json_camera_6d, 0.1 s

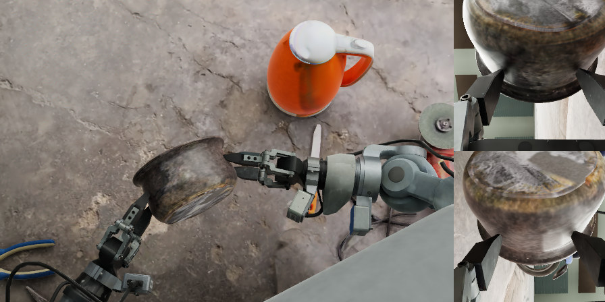R 3 22 939, -99 -11 7, -3 -32 -95, 68. L -126 83 919, 51 -81 29, 0 34 94, 68. Camera 1189, 0 -31 -95
{"right": {"position": [0.003, 0.022, 0.939], "rotation": [-0.131, 0.939, -0.317, -0.030, -0.324, -0.946], "gripper": 0.068}, "left": {"position": [-0.126, 0.083, 0.919], "rotation": [0.859, 0.483, -0.169, -0.005, 0.338, 0.941], "gripper": 0.068}}

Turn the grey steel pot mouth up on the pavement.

{"right": {"position": [-0.004, 0.022, 0.937], "rotation": [-0.011, 0.975, -0.224, 0.037, -0.223, -0.974], "gripper": 0.066}, "left": {"position": [-0.121, 0.076, 0.919], "rotation": [0.783, 0.614, -0.103, -0.049, 0.225, 0.973], "gripper": 0.066}}
